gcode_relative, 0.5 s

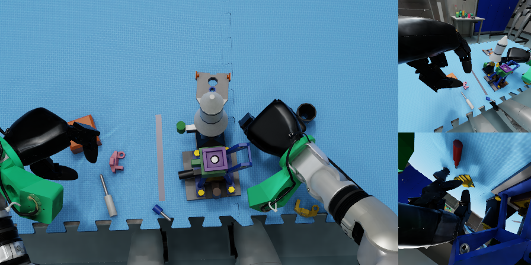R 375 -120 44, 38 -12 -92, 55 83 11, 17, tips -2 71 133, -2 95 131, -43 38 56. L 296 198 187, -18 -32 -93, -61 78 -15, 25, tips 10 -70 132, 9 -99 133, -37 -38 67. Camera 79 29 1040, 29 -2 -96, -7 -100 0

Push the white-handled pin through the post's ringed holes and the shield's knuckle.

T1 G91 G1 X9.4 Y-2.2 Z-13.7 A-0.2 B-0.2 C0.9 S24.4
T2 G91 G1 X0.0 Y0.0 Z0.0 A0.0 B0.0 C0.0 S30.9
